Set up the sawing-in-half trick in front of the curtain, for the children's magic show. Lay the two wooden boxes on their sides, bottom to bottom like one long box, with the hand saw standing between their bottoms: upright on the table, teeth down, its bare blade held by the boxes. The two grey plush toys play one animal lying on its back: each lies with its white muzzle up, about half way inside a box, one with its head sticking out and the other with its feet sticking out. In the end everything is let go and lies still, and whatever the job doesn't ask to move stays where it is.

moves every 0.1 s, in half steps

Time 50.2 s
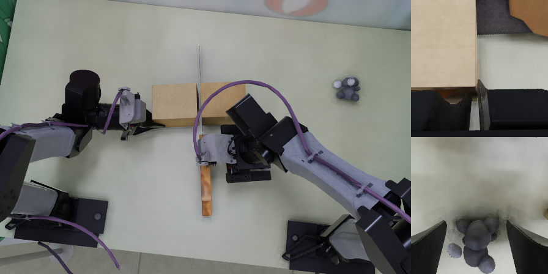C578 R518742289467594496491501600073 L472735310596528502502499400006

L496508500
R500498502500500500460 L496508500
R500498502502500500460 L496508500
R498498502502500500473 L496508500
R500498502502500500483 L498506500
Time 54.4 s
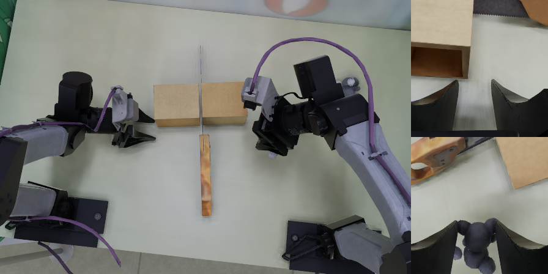C578 R522716298432573504533526591045 L464739307595532502507486401042

R474452533466532542490 L436460521517500490511
R474456535464532542490 L463428542513492490506
R476454535462532540490 L489400562513484490500
R476454537460532541490 L505388566499476490500
R476454541458530541490 L506398556475468493500
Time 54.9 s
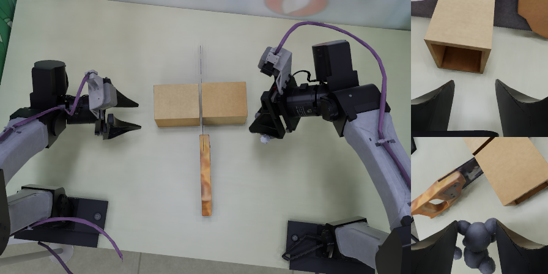C578 R518710306419557510544549576045 L459726314595528512516487402050

R478456541456530541490 L510414551463462492500
R480456540456528541490 L516424549461458492500
R482458540454528541490 L521432544458456489500
R482462540450528542490 L525438541458454485500
R484468536446526542490 L527444539460454480500
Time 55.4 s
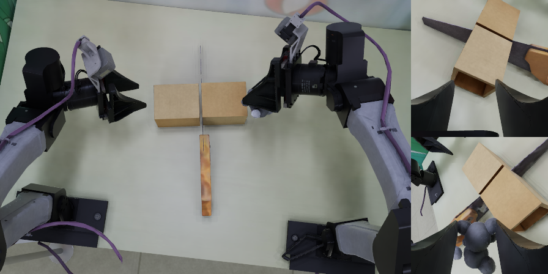C578 R515701318410538521542568559045 L462713322592526529537468413050

R487478530440524541490 L530448537461454476500
R489490523434522542490 L530454531463454474500
R489494525432522540490 L529464525463454472500
R489498523430520540490 L526472519462454468500
R491500525430520540490 L524476517462454466500
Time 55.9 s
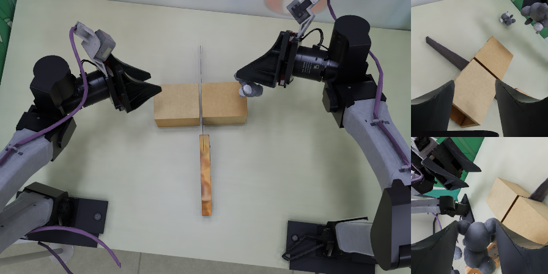C578 R511693327406518529529587539045 L470705326587518546548448430050

R488506521428518540490 L522478516464456466500
R486510522428518540490 L522476516466458464500
R480516518428518540490 L522474514470458463500
R476520519428520538490 L519476510469458461500
R465526508430518536490 L517478508471458459500
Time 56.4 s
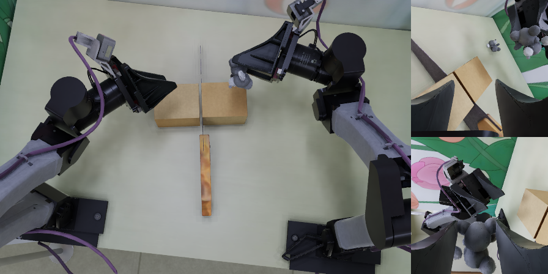C578 R507690330406501535506599513045 L477701325580509560546426450050

R460528504436518535490 L513478507471458459500
R464530500445516530490 L510482503471460459500
R470532501451516526490 L508480501471460457500
R483532508461514514490 L506480497473460457500
R494528515473510507490 L504484496473460457500
